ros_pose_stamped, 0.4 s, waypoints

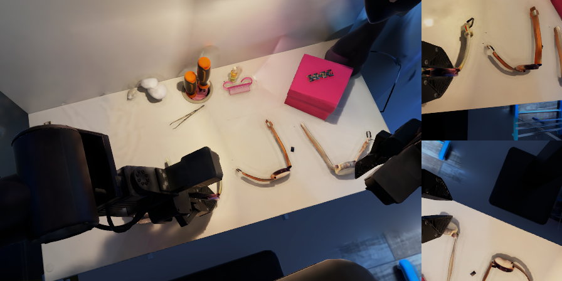R 224 -310 89, -4 10 -99, 93 38 0, 22. L 275 -11 28, -4 -50 -87, -100 -1 4, 11. Camera 163 13 698, 33 -9 -94, -27 -96 0
right_pose: {position: {x: 0.2240, y: -0.3095, z: 0.0886}, orientation: {x: -0.558, y: -0.828, z: -0.030, w: 0.043}}
right_gripper: {position: 0.0217}
left_pose: {position: {x: 0.2754, y: -0.0114, z: 0.0279}, orientation: {x: 0.689, y: -0.677, z: 0.168, w: 0.197}}
left_gripper: {position: 0.0110}

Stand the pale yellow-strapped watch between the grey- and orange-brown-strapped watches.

right_pose: {position: {x: 0.2242, y: -0.3098, z: 0.0889}, orientation: {x: -0.557, y: -0.829, z: -0.030, w: 0.043}}
right_gripper: {position: 0.0221}
left_pose: {position: {x: 0.2752, y: -0.0115, z: 0.0260}, orientation: {x: 0.690, y: -0.676, z: 0.164, w: 0.201}}
left_gripper: {position: 0.0273}
